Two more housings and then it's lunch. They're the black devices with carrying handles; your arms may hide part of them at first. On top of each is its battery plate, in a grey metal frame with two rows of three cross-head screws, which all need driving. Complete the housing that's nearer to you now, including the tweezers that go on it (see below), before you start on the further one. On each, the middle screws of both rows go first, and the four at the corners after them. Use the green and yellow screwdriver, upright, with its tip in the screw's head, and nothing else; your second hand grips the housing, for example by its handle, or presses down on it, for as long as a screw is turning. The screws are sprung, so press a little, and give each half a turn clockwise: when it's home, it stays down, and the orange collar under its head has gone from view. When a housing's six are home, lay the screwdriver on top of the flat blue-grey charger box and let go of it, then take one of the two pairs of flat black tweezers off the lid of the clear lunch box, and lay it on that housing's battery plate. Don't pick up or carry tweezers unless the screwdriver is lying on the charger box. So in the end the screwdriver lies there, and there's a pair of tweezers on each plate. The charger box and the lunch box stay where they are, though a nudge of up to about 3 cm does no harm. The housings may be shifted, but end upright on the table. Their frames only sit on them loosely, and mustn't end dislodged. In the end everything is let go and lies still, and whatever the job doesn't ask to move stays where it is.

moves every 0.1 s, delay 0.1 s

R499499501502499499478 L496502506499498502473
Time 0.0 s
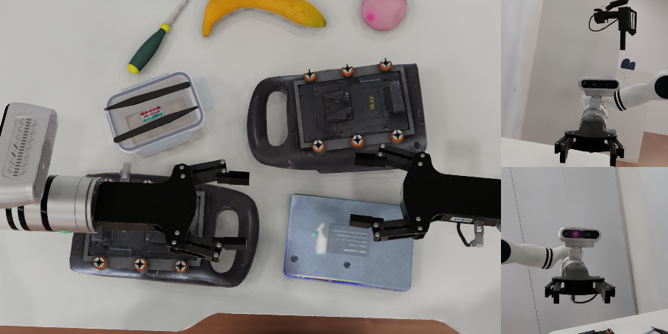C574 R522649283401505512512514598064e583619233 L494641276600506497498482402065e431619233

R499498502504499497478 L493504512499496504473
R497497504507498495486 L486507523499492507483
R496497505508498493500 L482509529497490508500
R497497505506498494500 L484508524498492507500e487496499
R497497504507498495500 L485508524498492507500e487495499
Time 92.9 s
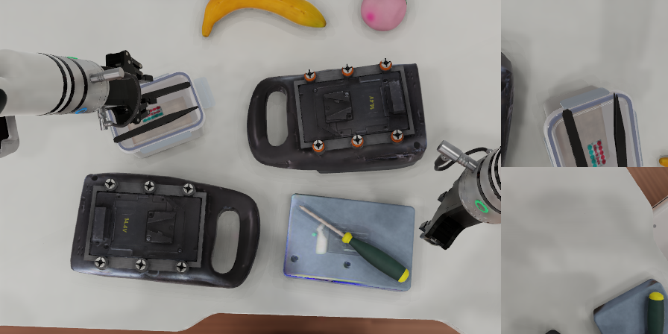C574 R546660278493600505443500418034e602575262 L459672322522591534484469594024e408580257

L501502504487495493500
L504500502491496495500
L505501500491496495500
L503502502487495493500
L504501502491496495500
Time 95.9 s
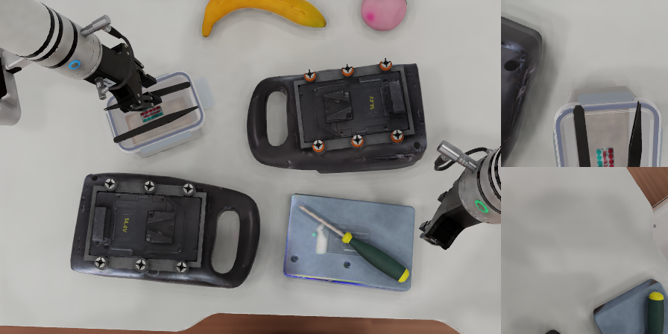C574 R546660278493600505443500418034e602575262 L459680324533594509471501596024e425585267

L500504502
L501503501
L500502502
L500502501
L500502501
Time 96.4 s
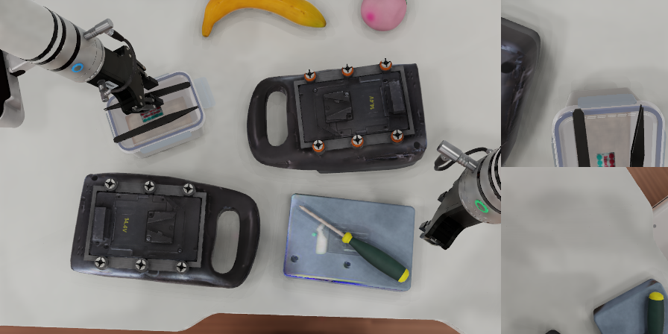C574 R546660278493600505443500418034e602575262 L459681324533594510470501596024e426586267

L500502501
L499503501
L498503502
L499503502
L500502502
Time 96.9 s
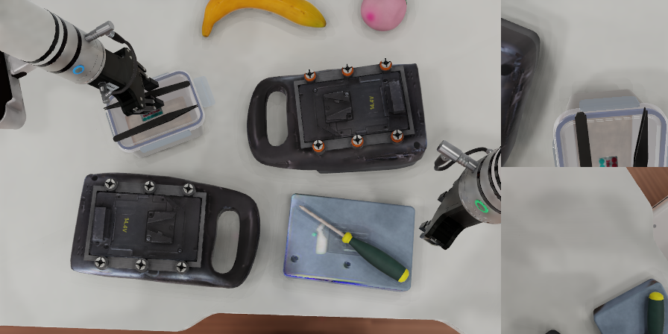C574 R546660278493600505443500418034e602575262 L460682324533594510470501596024e427586267

L500500500
L500500500
L498500501
L497501501
L498501501500500500483
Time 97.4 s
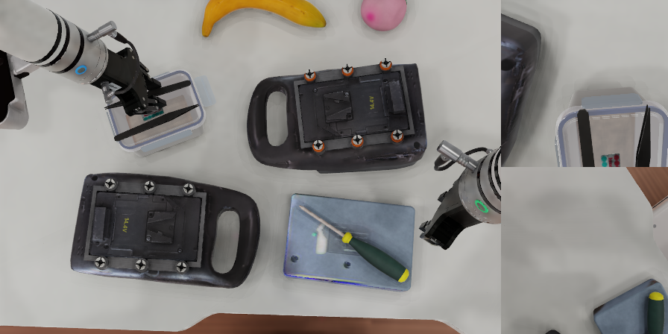C574 R546660278493600505443500418034e602575262 L460682324533594510471501596024e427586267

L498501501500500500483
L500501500500500500491
hold
hold
hold
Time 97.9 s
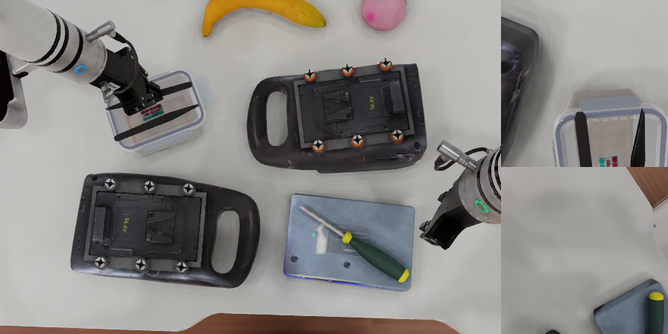C574 R546660278493600505443500418034e602575262 L460682324533594510471500596009e426585267

L499494500
L499487500
L498474500
L497465499
L496477500
L497493500
